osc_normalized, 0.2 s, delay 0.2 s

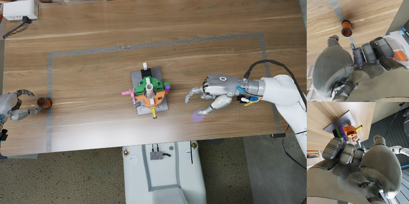R 423 -123 209, -39 62 -68, -80 -59 -7, 45, tips -59 -133 237, -57 -187 236, -27 -142 136, -6 -143 132, 16 -145 128. L 522 501 100, 10 -26 -96, 90 43 -2, 49, tips -53 140 228, -52 199 229, -21 153 128, -1 156 123, 20 157 118. Camera 347 29 888, 16 -2 -99, -11 -99 0

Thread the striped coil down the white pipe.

[0.000, 0.000, 0.000, 0.000, 0.000, 0.000, 0.00, 0.000, 0.000, 0.000, 0.000, 0.000, 0.000, 0.000, 0.000, 0.000, 0.000, 0.000, 0.000, 0.000, 0.000, 0.000, 0.009, 0.028, -0.023, 0.025, -0.017, -0.013, -0.10, 0.000, 0.000, 0.000, 0.000, 0.000, 0.000, 0.000, 0.000, 0.000, 0.000, 0.000, 0.000, 0.000, 0.000, 0.000]
